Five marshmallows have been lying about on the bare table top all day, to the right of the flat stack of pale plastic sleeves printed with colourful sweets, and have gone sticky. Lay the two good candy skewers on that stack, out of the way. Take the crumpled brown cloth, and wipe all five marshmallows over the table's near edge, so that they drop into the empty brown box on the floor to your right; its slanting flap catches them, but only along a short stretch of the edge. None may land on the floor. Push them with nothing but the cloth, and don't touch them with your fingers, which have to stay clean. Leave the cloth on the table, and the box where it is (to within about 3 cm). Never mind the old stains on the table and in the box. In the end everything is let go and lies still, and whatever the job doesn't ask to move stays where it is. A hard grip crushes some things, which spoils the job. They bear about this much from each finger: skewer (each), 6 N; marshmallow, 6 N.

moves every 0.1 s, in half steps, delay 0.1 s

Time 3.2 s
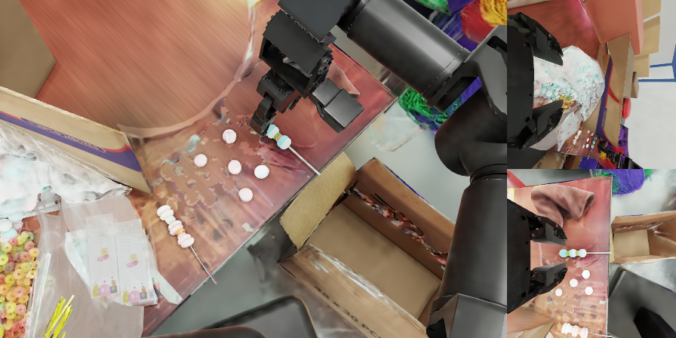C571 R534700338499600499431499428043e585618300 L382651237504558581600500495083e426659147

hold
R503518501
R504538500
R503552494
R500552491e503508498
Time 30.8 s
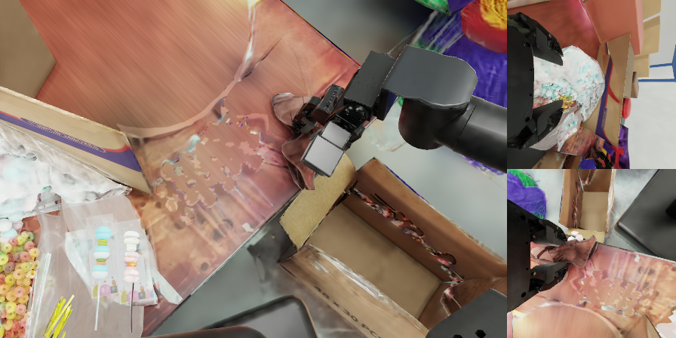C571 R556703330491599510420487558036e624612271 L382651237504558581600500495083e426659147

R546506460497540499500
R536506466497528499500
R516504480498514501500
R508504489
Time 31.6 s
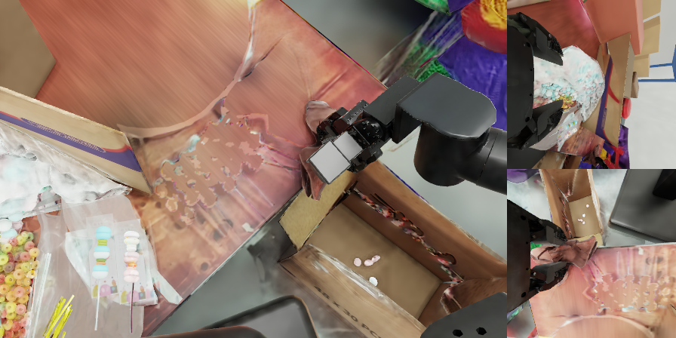C571 R564704325493599511435487575036e628607265 L382651237504558581600500495083e426659147

R503502496
hold
hold
hold
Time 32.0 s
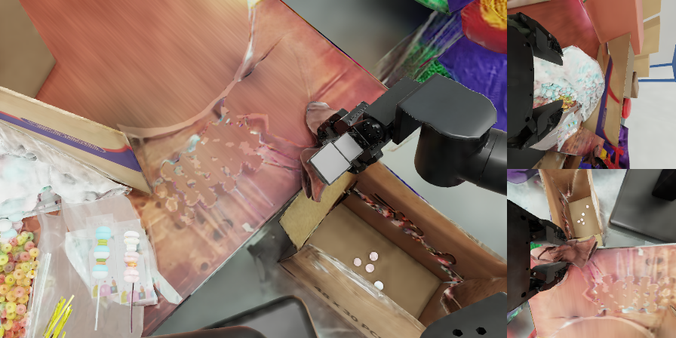C571 R564704324493599511435487575036e628607265 L382651237504558581600500495083e426659147

hold
R484498516
R467494532
R444494556
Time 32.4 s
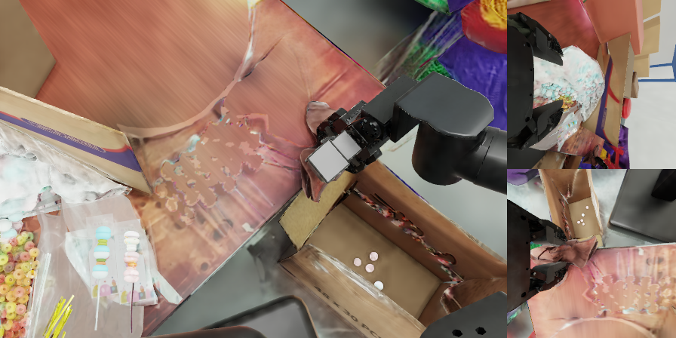C571 R561704326493599510435488575036e626610268 L382651237504558581600500495083e426659147

R437496572
R444500564
R459502550
R481502527
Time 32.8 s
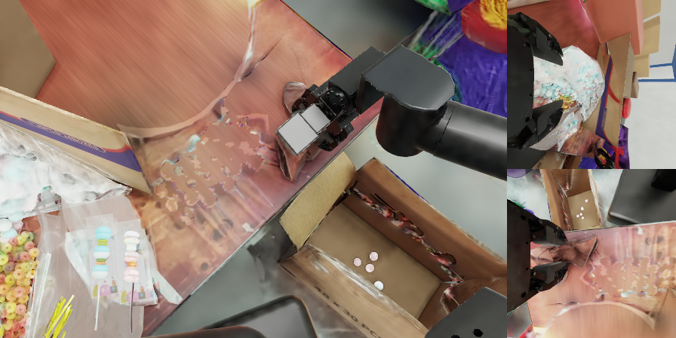C571 R551705337493599510435488575036e619616277 L382651237504558581600500495083e426659147

R492500511
R497498504
hold
hold
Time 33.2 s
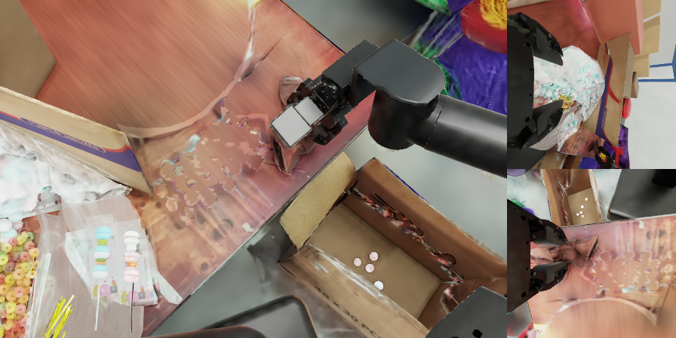C571 R550705339493599511435487575036e618618278 L382651237504558581600500495083e426659147

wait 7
R500500500500500500530
R500500500500500500530
R500500500500500500524
R500500500500500500510
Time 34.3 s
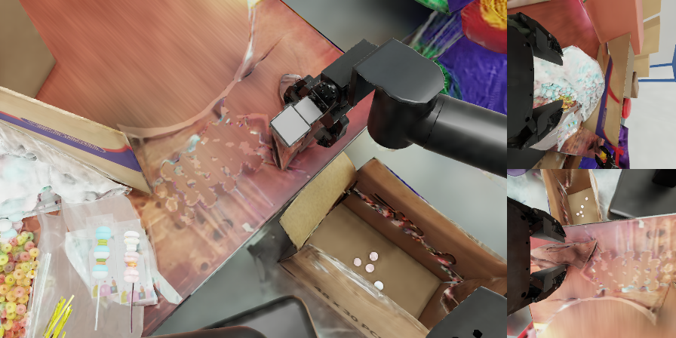C571 R550705339493599511435487575065e617618279 L382651237504558581600500495083e426659147

hold
hold
hold
hold
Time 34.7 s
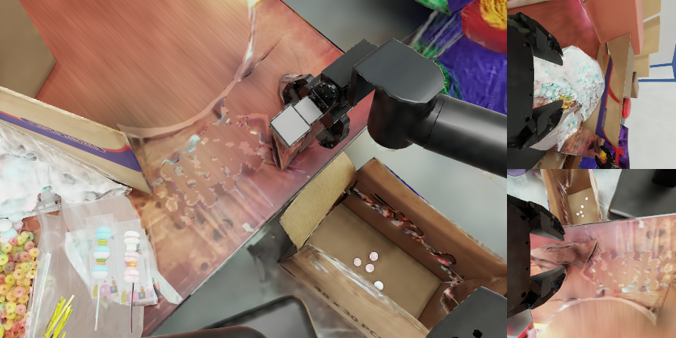C571 R550705339493599511435487575066e618617278 L382651237504558581600500495083e426659147

R503478498
R504456495
R504424495
R505406493
